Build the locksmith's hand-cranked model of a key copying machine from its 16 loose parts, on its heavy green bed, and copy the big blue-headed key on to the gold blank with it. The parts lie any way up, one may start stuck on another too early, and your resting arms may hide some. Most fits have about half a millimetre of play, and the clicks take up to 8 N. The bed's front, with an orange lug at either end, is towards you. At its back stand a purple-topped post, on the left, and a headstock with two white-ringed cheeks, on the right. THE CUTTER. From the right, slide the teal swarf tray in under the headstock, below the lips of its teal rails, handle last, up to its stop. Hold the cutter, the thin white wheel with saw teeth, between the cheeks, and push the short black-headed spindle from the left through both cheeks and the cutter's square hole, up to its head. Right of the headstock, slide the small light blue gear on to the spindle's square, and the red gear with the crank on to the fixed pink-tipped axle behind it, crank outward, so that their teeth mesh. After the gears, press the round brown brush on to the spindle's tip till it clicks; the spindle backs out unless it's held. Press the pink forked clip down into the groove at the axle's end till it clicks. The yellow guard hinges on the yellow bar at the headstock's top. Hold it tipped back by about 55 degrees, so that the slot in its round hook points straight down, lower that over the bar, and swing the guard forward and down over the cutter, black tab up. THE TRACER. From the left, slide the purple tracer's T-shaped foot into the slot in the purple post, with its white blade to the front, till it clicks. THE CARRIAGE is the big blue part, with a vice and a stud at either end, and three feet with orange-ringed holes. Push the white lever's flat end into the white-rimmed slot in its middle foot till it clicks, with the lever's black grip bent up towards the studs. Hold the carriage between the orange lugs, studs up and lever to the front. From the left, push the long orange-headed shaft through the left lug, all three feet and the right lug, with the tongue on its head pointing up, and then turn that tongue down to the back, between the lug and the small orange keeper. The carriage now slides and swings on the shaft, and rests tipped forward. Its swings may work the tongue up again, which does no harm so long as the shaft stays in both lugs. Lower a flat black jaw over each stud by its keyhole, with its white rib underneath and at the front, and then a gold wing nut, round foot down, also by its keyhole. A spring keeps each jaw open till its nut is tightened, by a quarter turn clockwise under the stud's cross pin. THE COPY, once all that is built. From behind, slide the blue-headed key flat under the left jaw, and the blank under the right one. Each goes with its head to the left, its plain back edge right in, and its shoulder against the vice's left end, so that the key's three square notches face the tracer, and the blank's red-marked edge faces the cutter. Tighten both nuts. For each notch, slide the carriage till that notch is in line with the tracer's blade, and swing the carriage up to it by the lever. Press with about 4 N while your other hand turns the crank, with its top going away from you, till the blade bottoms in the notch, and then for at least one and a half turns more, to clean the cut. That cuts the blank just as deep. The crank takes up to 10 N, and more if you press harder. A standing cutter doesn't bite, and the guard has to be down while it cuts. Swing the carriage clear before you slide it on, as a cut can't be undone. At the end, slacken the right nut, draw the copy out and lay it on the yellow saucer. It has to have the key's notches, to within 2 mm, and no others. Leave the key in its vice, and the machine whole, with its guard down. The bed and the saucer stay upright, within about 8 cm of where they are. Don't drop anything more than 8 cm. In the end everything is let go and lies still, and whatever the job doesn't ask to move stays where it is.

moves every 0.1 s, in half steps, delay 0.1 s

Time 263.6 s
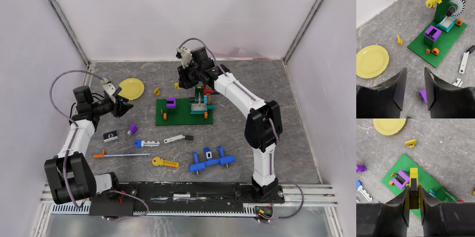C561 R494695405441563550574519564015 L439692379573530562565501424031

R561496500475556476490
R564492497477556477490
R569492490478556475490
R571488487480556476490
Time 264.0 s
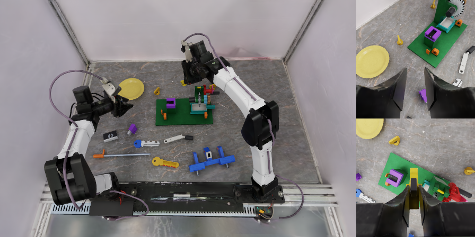C561 R501692407459572556589517543015 L439692379572530562565501424031

R574488484484556476490
R572490478486552477490
R563494479488544477490
R556500480492540479490
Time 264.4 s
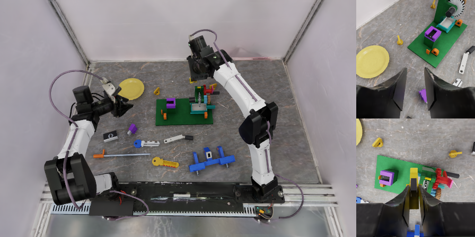C561 R509688406479578559597511520016 L439692379572530562565501424031

R550508480493536482490
R544514478493532482490
R529516482495524487490
R520518484496516490490
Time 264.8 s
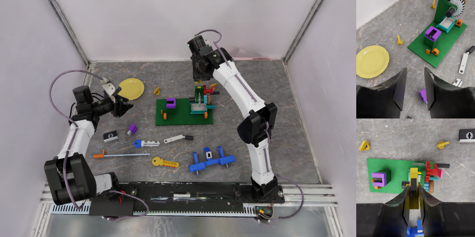C561 R514688405492580560600505506016 L439692379572530562565501424031

R511520489497510492490
R507526488496508494490
R507522490498506495490
R505514493502506496490
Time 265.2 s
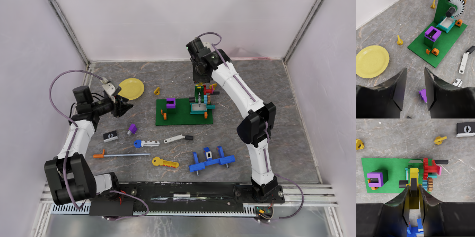C561 R515691403497582558600502503016 L439692379572530562565501424031

R503500497505504498490
R504488502507506499490
R504482500506504501490
R507482499504504500490
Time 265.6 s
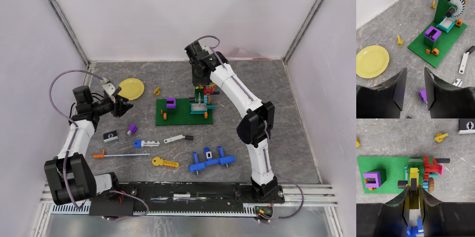C561 R514694403498582556600501503016 L439692379572530562565501424031

R507482499504504500490
R507484499504504500490
R505484498504504500490
R503484497
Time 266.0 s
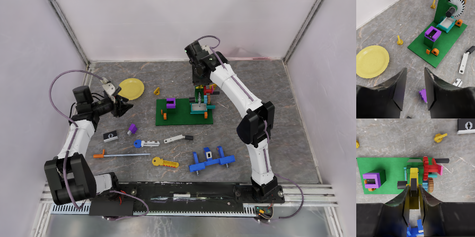C561 R515694403499582557600501501016 L439692379572530562565501424031

R503486497
R502488496
R502494496
hold
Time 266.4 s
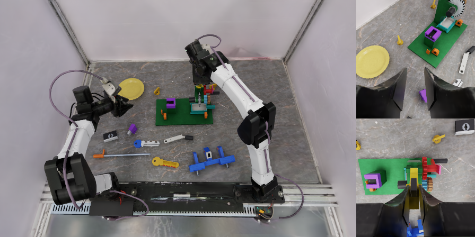C561 R515691403499581559600501500016 L439692379572530562565501424031

R501506498
R501506498
R501506498
R500504500
R500504500
R500504500
R500504500
R500504500
R500504500
R502512501
R503516503
R503520503
R501510507
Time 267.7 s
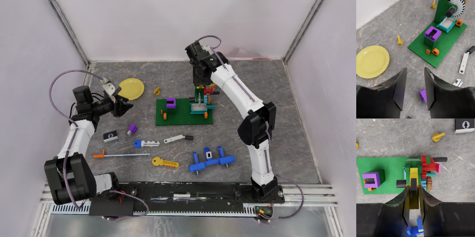C561 R516693402500582557600500500016 L439692379572530562565501424031

R496504509
R496506509
R496508509
R497508507
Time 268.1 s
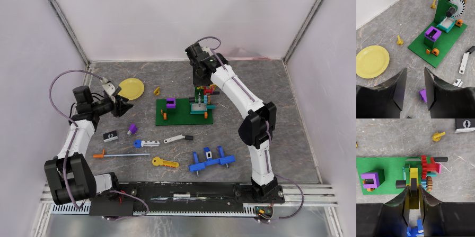C561 R516694402500582558600500500016 L439692379572530562565501424031

R498508504
R498510504
R501510503
R500506500
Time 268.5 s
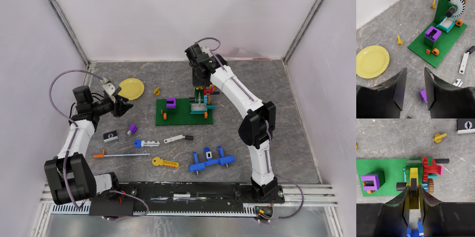C561 R515696403500581558600500500016 L439692379572530562565501424031

hold
hold
R501496498
R501496498
R501496498
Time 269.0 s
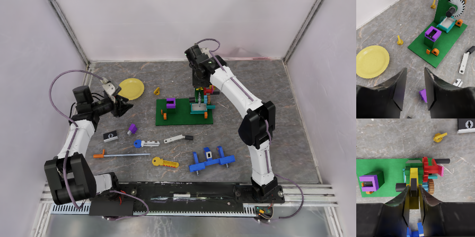C561 R515697403500581558600500500016 L439692379572530562565501424031

R500494500
R500494500
R500494500
R500496500
R500496500
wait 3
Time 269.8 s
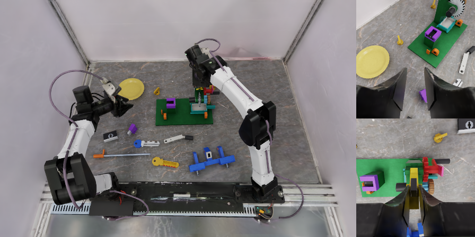C561 R515697403499581558600501500016 L439692379572530562565501424031

R499506502
R498516504502500501490
R496516500506500501490
R494514499511500500490
R494512499515500500490
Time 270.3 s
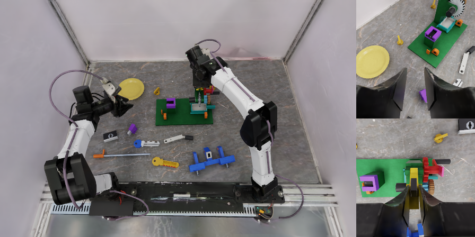C561 R515697403498580560600502501016 L439692379572530562565501424031

R496510500518502499490
R497510501519502497490
R496510500519502495490
R496510500519502495490
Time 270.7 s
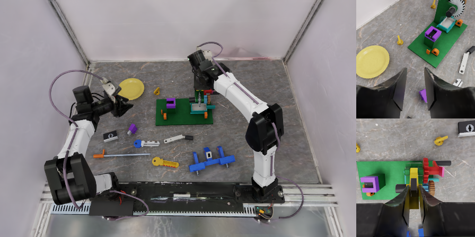C561 R516698402497576565600504501016 L439692379572530562565501424031

R496510500521502496490
R496510500521502496490
R496510500523502497490
R496510500522502494490
